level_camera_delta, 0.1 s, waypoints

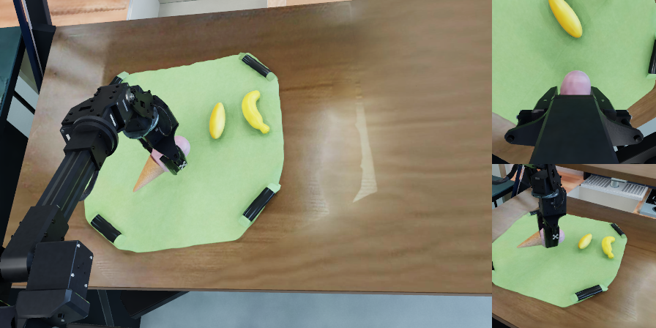R -252 672 344, 0 100 -2, 70 -1 -71, 42. Camera 730, -19 89 42, 98 21 0

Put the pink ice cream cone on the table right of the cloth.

R500494501502500501490
